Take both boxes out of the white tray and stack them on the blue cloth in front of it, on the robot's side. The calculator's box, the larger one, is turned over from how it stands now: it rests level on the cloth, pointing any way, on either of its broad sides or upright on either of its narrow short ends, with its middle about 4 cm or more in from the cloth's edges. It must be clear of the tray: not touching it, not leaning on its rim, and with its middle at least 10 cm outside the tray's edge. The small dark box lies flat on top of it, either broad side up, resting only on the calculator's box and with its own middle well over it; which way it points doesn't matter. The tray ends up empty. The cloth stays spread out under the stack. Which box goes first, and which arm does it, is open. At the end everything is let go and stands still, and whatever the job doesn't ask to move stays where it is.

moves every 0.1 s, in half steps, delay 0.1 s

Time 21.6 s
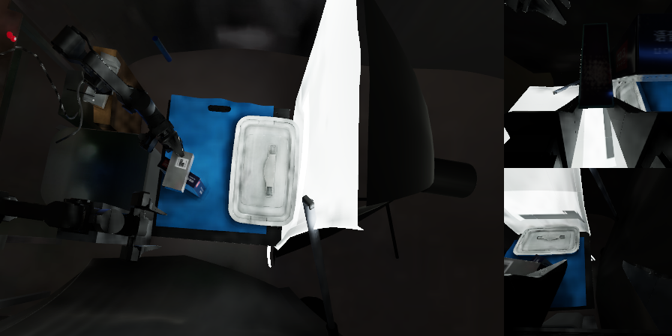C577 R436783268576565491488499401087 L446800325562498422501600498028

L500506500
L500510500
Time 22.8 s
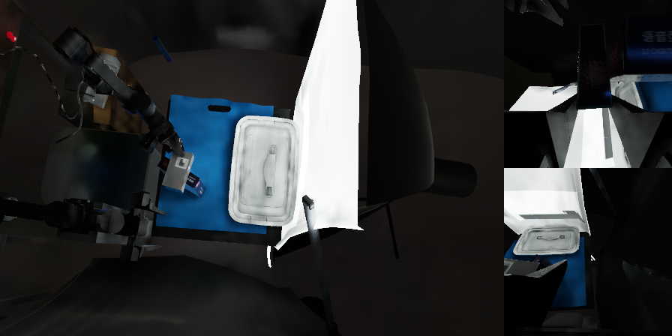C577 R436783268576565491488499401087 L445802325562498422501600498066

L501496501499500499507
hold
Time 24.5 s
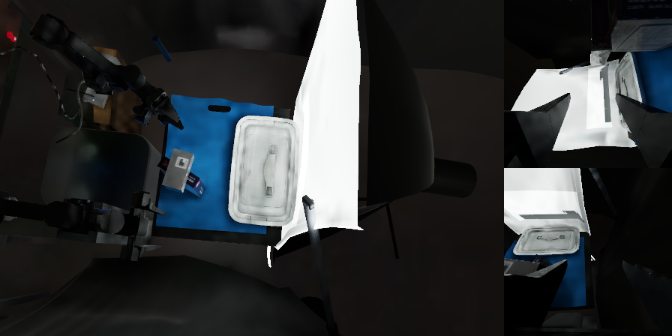C577 R436783268576565491488499401087 L442798350573497432502600497069

hold
hold
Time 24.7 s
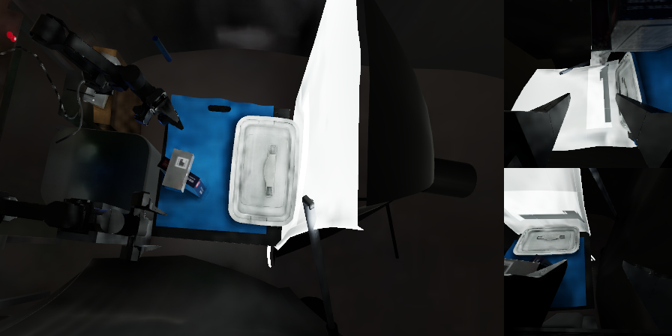C577 R436783268576565491488499401087 L442798350573497432502600497069

hold
hold
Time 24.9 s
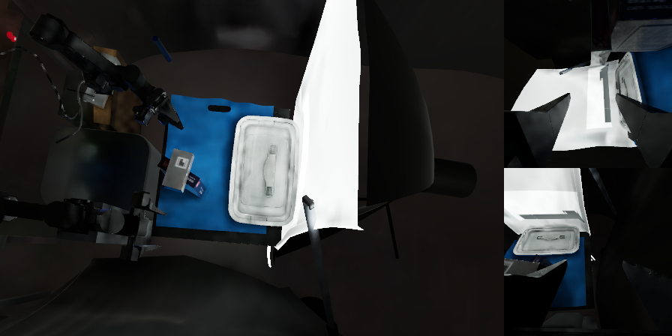C577 R436783268576565491488499401087 L442798350573497432502600497069

hold
hold
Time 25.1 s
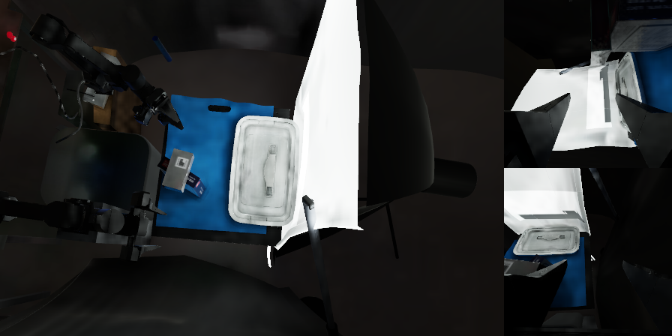C577 R436783268576565491488499401087 L442798350573497432502600497069

hold
hold
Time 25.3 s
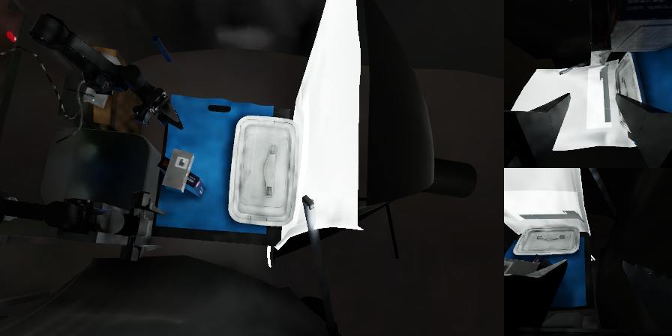C577 R436783268576565491488499401087 L442798350573497432502600497069

hold
hold
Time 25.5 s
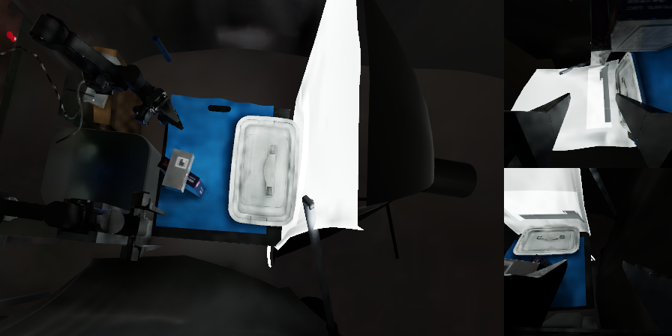C577 R436783268576565491488499401087 L442798350573497432502600497069

hold
hold
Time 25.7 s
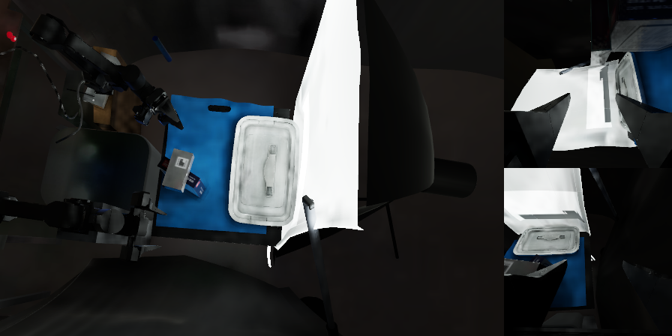C577 R436783268576565491488499401087 L442798350573497432502600497069

done
